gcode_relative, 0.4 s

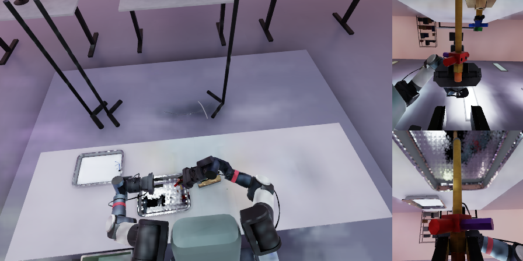R 317 113 219, -2 79 -62, -100 -1 3, 17. L 315 217 232, 1 -100 -2, 100 1 -2, 24. Camera -94 23 1422, 53 -3 -85, -9 -100 -2

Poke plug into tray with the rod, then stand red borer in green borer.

T1 G91 G1 X14.5 Y-79.5 Z55.8 A0.0 B0.0 C0.0 S0.0
T2 G91 G1 X0.6 Y0.1 Z0.6 A-0.2 B0.1 C0.0 S24.2
